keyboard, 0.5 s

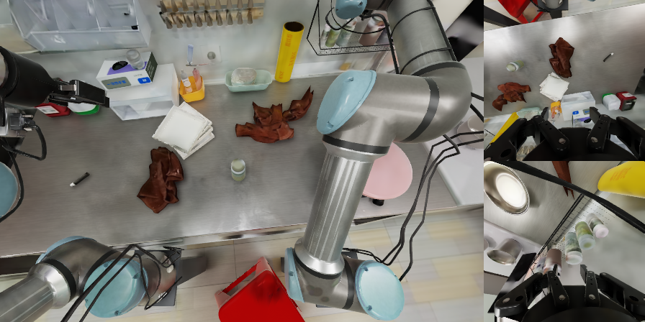R 439 421 821, 50 77 40, -65 2 76, 53. L -345 330 301, 1 88 47, -100 -1 4, 87. Camera 746, 0 90 43, 100 0 0

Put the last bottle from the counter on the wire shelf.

R> d5 r4 s11 x1 L> x1
